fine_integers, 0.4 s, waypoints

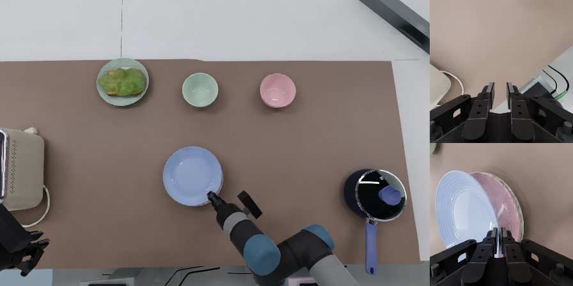R 410 2 83, 43 40 -81, -61 -53 -58, 6. L 322 405 300, -3 -1 -100, -67 -74 3, 18. Camera 444 3 869, 18 -1 -98, 0 -100 1
41011,168,8290,-23186,10511,-3129,570,32182,40505,29970,29158,-11201,-414,1836

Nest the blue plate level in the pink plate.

41050,28,7814,-23193,10506,-3123,9,32178,40508,29971,29176,-11187,-410,1837
